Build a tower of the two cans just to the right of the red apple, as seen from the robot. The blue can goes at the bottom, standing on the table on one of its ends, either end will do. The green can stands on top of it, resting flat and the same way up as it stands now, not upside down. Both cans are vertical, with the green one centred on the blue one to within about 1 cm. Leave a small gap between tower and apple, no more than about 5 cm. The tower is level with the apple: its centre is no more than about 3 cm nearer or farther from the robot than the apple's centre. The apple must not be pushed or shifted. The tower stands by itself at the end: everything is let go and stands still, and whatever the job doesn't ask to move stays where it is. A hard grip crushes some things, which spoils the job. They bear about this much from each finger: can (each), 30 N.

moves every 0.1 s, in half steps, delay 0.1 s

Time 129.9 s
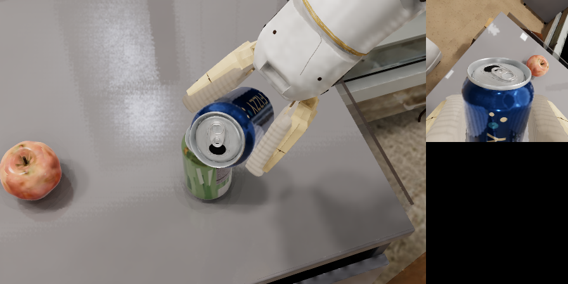C559 R501617322441578479571538441075e568590250

R436482536448518529500
R434492535446514529500
R434498533445510526500e476532566
R431508537444508524500e474536567
R426516539445506522500
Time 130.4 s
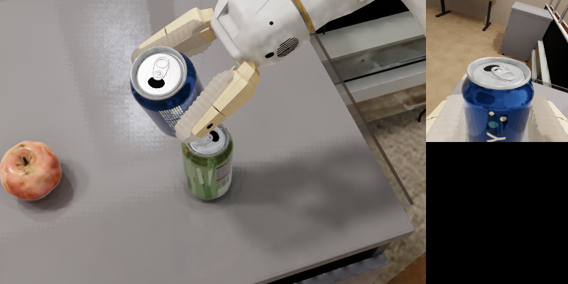C559 R484611329419542459553520417075e564598268

R415540542461502517500
R402560544475500511500
R407580539488498505500
R422598533
R446600524
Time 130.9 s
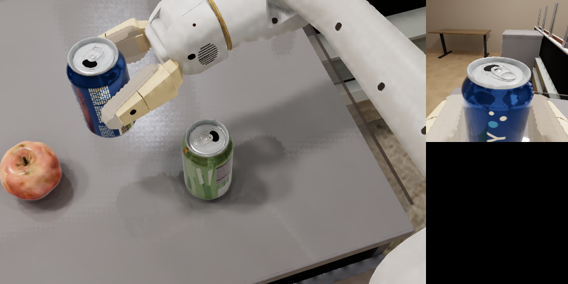C559 R461625341414518452549501413075e555609286

R462596515
R479578508
R489564503
R497544501
R499532502
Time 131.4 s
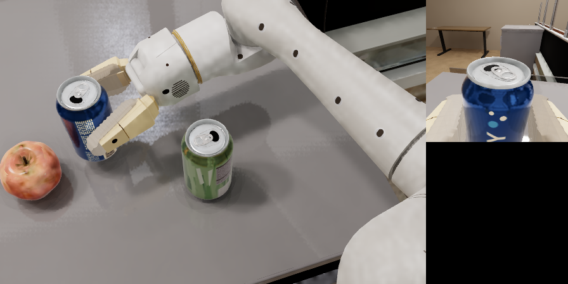C559 R454644344414518452549500413075e552616293

R499514502
R498504499
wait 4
R500502500
R500506500
R500508500
